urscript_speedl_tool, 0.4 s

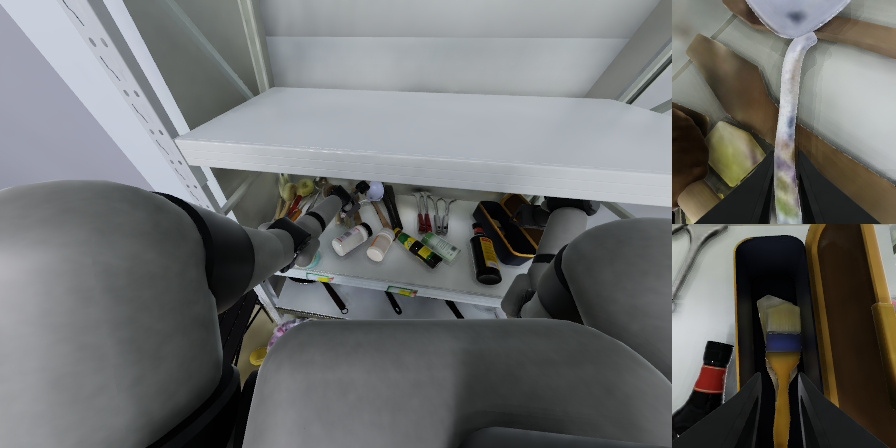R 620 449 458, 12 79 61, 98 -1 -18, 27. L 71 542 632, 31 75 58, 64 29 -71, 17. Base. Camera 563, 0 72 70, 100 0 0

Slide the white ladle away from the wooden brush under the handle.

speedl(in_tool([0.000, 0.000, 0.000, 0.00, 0.00, 0.00]), a=5) # right
rq_move(176) # right
speedl(in_tool([-0.006, -0.011, -0.021, 0.07, -0.12, -0.12]), a=5) # left
rq_move(241) # left
set_base([0.000, 0.000, 0.000])
